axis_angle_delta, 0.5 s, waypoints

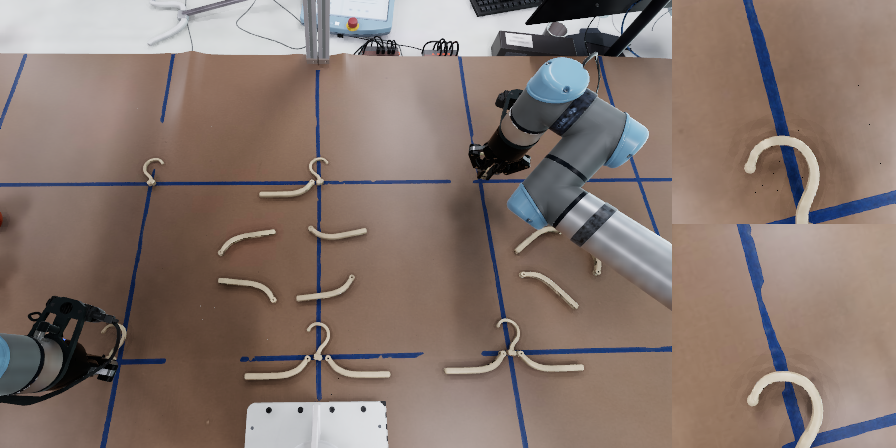R 596 -404 41, -1 0 -100, -27 -96 0, 17. L 203 399 42, 0 0 -100, -26 -96 0, 17. Camera 190 -22 798, 36 -3 -93, -3 -100 2

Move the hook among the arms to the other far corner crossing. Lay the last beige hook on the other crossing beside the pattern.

right position: 0.0 -0.2 -1.2; rotation: 0.00 -0.01 -1.00 0.7; gripper: 0.0
left position: -0.6 -0.2 -1.2; rotation: -0.01 0.00 -1.00 5.9; gripper: 0.0
